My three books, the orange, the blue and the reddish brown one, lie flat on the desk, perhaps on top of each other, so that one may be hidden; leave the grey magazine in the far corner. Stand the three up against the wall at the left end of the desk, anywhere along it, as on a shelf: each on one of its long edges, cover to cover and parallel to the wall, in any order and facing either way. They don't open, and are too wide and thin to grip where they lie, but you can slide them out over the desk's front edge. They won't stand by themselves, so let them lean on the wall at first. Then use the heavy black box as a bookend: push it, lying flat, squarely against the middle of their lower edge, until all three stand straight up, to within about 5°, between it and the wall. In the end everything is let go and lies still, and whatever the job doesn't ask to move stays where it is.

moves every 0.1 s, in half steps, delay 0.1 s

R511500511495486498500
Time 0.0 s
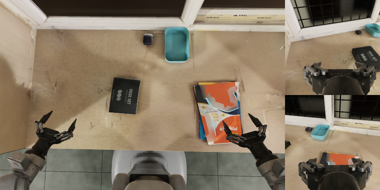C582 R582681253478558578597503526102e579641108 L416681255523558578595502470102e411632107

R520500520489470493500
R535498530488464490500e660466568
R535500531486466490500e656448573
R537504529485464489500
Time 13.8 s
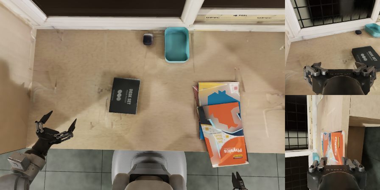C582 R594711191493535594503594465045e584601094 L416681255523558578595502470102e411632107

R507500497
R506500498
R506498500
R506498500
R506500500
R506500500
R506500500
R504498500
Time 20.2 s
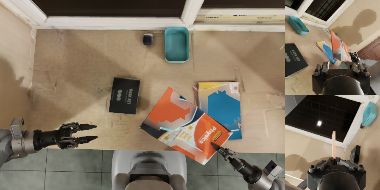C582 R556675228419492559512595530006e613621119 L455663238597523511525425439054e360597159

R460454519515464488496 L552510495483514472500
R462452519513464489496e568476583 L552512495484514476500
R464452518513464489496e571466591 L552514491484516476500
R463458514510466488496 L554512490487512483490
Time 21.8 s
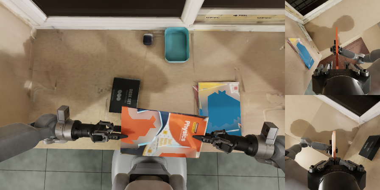C582 R536660235401501516509587549006e636611153 L482664236600495495493413451035e367590218

R493496503 L508498499
R497496503e504494511 Le508496514
R499496503e504492511 Le507496512
hold
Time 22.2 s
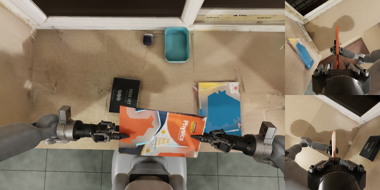C582 R535659235401501516509587549006e637611154 L483664236600495495493413451035e368589220

hold
hold
hold
hold
hold
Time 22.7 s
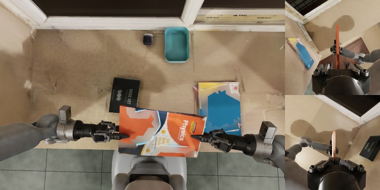C582 R535659236401500516508587549006e637610154 L483664236600495495493413451035e368589220

L500500500500500500465
L500500500500500500465
L500500500500500500477
hold
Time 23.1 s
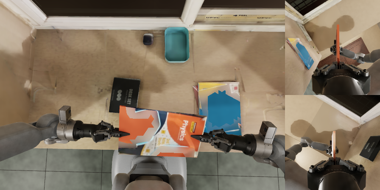C582 R535659236401500516508587549006e637610154 L483664236600495495493413451006e368589220

L500502500500500500495
L500502500500500500495
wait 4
R500502500502498499521
R500502500502498499521
R502500499502500499518
R502502499499500498506 L499494498
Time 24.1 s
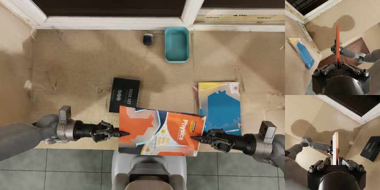C582 R535659236401500516508587549025e637610155 L483665236600495495493413451006e368589220

L501494497
L502496499
hold
R523502498 L470500501
R543504494 L441502503502498499495
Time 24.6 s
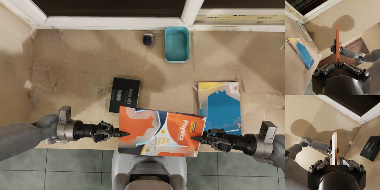C582 R535658235401500515508587549025e637609155 L482664235600494494492413451006e368589219

R540508498 L447510507503496503495
R538516509499504492509 L448514505508486505495
R544524520499506487509 L437516498517476506495
R534520517498506490506 L454514496510480505495
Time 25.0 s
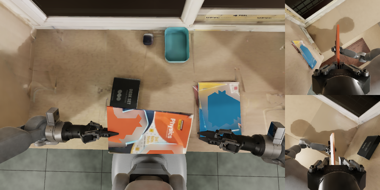C582 R543660236401503517511586549030e637607153 L471665236600496500497416446006e363589209

R531528527497508486513 L463510497512480504495
R536538538497510480512 L456510495519474506495
R537546548495512476521 L443520492519468506495
R534548549495514476515e508480521 L449514496521470505495
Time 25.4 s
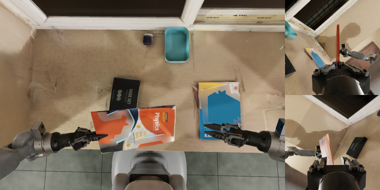C582 R549667242404515522524586546045e637606153 L461669234599500517511423437006e358591187

R520526531499508485510e508480521 L468506501512482504495
R518528530498506484515 L465506503512480504495
R525542544496510478513 L452512499519474506495e514508418
R528544551495512476519 L437522492518466508495e520508407
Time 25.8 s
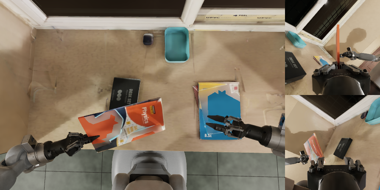C582 R554674250409529529539582542063e639603156 L453670234595499533523432431006e358597163

R529544549497512475512 L434524495519468510495
R526542541497512475516 L430524495517468511495
R524538540495512476511 L429526493515468511495
R512520525497506486507e507480523 L454518496509480507495e533520430
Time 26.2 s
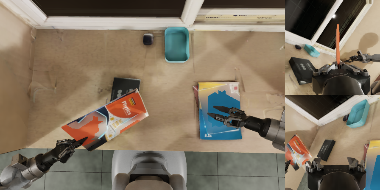C582 R560684260418546536557574535082e640601160 L440675232585499553543443430006e363599145

R510518522499504485508e505478526 L454518496507482508495e538526430
R519530527497508480507 L438516500512474510495
R512520521497506486505 L444518498509478507495
R512518519499504485506 L445520497507480508495e544528442
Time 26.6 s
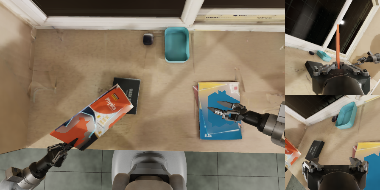C582 R564689265426556539567568530092e641597165 L429678231576500565557451434006e371602131

R517524523497506482505 L435520497508476510495e557536429
R512518521498506484500 L435520497505476509495
R512518519498506484500 L437518498506478511495
R512522519498506484500 L431520498507476512495e554534452
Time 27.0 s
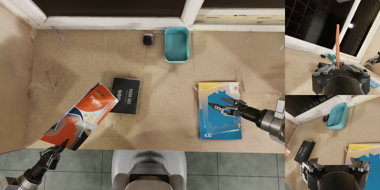C582 R567694269436565541576559526096e641594169 L418681230565500576569458441006e380607121

R512520519496506484500 L432524496506476511495e562542449
R512520515496506484505 L429520499505476509495
R512522515498504484505 L426520498504476511495
R511524513496504484500 L423524495502474512495e553536469
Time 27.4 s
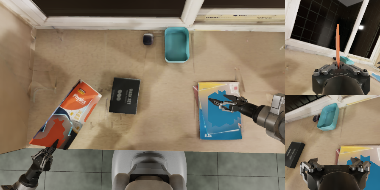C582 R571698274446573543584550521099e641590175 L405685229553501585580465451006e389613113

R513524512495506482500 L425524494502476510495e561546470
R513522512495506482500 L422520497504474509495
R509520514498504484500 L422520497504476511495
R504510509498502490500 L452516497501486508495e537532490
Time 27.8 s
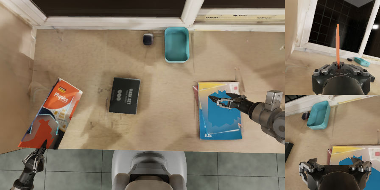C582 R574703278459580544591538515101e641585185 L389690228536503593590473466006e399621109

R505512507498502490500 L450516498501484508495e543538490
R511516513497504486500 L435514497504478509495
R512518515496506484500 L421522494502474510495
R504510509498502490500 L451516495500484506495e534534500
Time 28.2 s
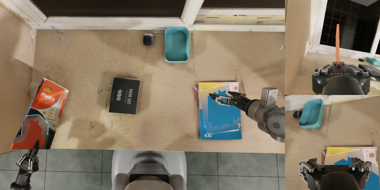C582 R577705280467584543594531512101e640582191 L379693227525504597595478476006e405626108

R503512507498502490500 L452514497500486506495e539542502
R511518513499506485500 L435514497504480509495
R510518515498504484500 L421518496504476511495
R503512507496502491500 L451516495502484506495
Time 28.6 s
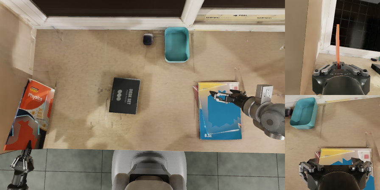C582 R579708282477587543597522509101e638580198 L368696226513504599598484487006e411633108

R506510511498502490500 L460514496500488504495e521530509
R513514512499504485500 L458514497500490506495e522534513
R509514514498504488500 L454512498502488506495
R506512511498504490500 L463510497501490504495
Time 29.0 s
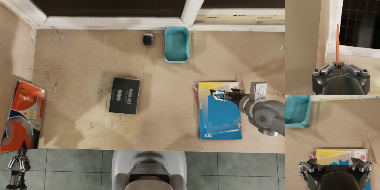C582 R581711284485590542599513506101e635579205 L361699226506504600599488495006e414638110

R507510508499502492500 L473508497501492502495
R505510507500502494500 L478508498
R508510510499504492500 L481508501e505520513
R508510510499504492500 L481506501e506522515
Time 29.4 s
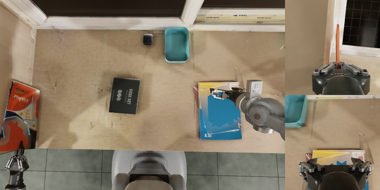C582 R582713286492591542600507504101e633578211 L357701225502503600599489498006e414641112

R504508511499502492500 L483504500
R505510509497502493500 L484506497
R505508509498502494500e493506515 L485506499
R507508508500502494500e496508512 L484504502
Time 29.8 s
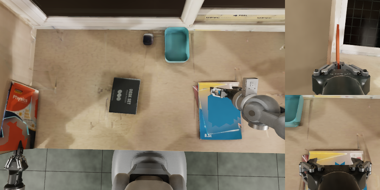C582 R584714288498591541600501502101e631579215 L354703225502503600599489498006e415644114

R503506503 L487502501e504512509
L491500499e507510506
L494498500
L496500500
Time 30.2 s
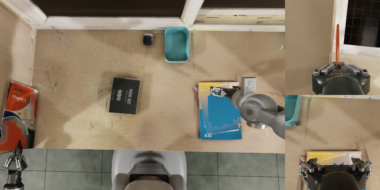C582 R584715288500591540600499501101e630579217 L353703225502503600599489498006e415645115

L496500500
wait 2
R500510528 L498500501500500500514
R498522556 L498500501500500500508
R500524568 L498500501500500500505
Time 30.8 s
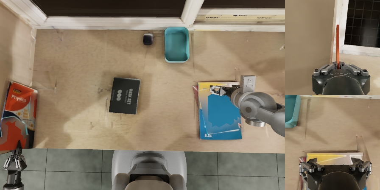C582 R584717291500592540600500501101e629580219 L353703226501503600599489499010e415645115

R502538544 L501502485
R503552520 L499502470
R503542497 L499504447
R502522489 L499502436
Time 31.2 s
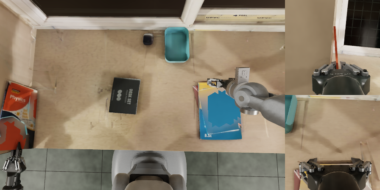C582 R584724299500591541600499501101e624584228 L353702222502502600599490498013e415644114

R499508492 L499504451
R499504485 L498502462
R500502483 L500500466
R501502480 L498502462
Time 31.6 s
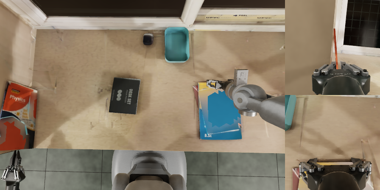C582 R584726297500591541600500501101e624585228 L353702213502502600599490498013e417643112

R502502482 L499504468
R503502484 L500502477
R503504480 L499502487
R502504478 L500502494
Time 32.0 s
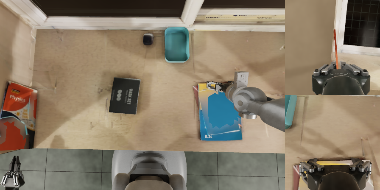C582 R584726296500591541600500501101e625585227 L352702208501502600599489499013e417642111

R502504478
R502504478
R503504480
R503504480
